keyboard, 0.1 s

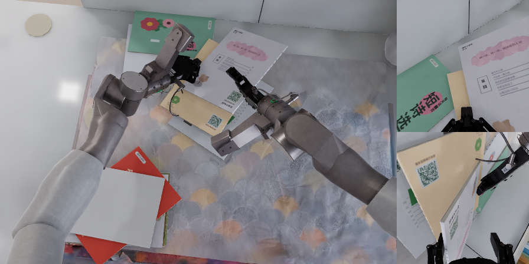R 96 867 432, -34 61 71, -51 -76 41, 70. L -3 935 527, 60 55 58, 70 1 -72, 0. Camera 962, 0 94 34, 100 0 0

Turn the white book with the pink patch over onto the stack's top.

R> f1 w1 i1 q2 j4 x1 L> a1 r1 w1
